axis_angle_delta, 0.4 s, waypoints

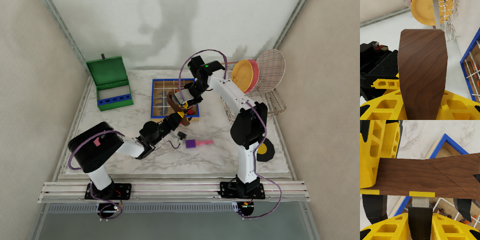R 368 -39 187, -1 48 -88, 79 54 28, 19. L 308 -23 169, 69 -73 0, 20 19 -96, 21. Camera -116 -2 854, 51 -2 -86, -1 -100 2

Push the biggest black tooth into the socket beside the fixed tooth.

right position: -2.5 2.9 0.9; rotation: 0.74 0.51 0.45 7.5; gripper: 0.0
left position: -1.1 -1.6 -0.1; rotation: 0.05 0.12 -0.99 5.1; gripper: 0.0
